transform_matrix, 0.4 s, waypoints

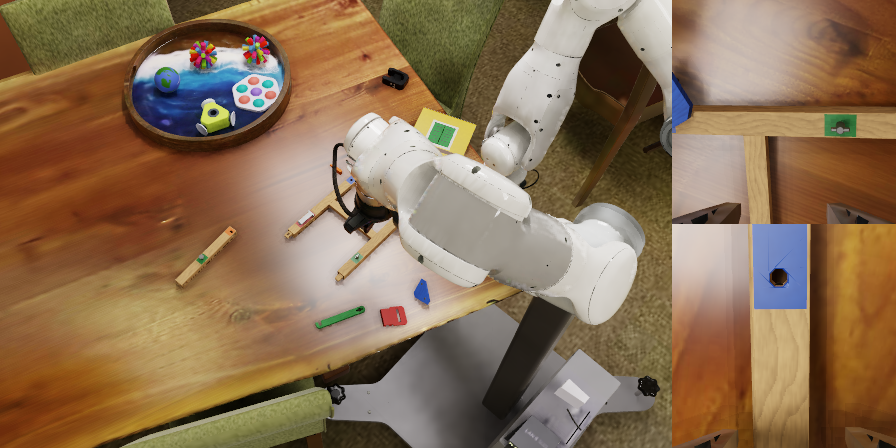R 224 -19 29, -1 -1 -100, -99 17 1, 37. L 354 205 183, 10 -14 -98, 2 99 -14, 30. Camera -33 693 1204, 36 -36 -86, -71 -70 0
right matrix: -0.172 -0.985 -0.009 0.224 -0.985 0.172 -0.008 -0.019 0.009 0.008 -1.000 0.029; gripper: 0.037
left matrix: -0.995 0.024 0.099 0.354 0.010 0.989 -0.144 0.205 -0.102 -0.143 -0.985 0.183; gripper: 0.030

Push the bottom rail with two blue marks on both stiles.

right matrix: -0.173 -0.985 -0.003 0.226 -0.985 0.173 -0.009 -0.019 0.010 0.001 -1.000 0.016; gripper: 0.038
left matrix: -0.995 0.025 0.099 0.354 0.011 0.990 -0.143 0.205 -0.102 -0.141 -0.985 0.183
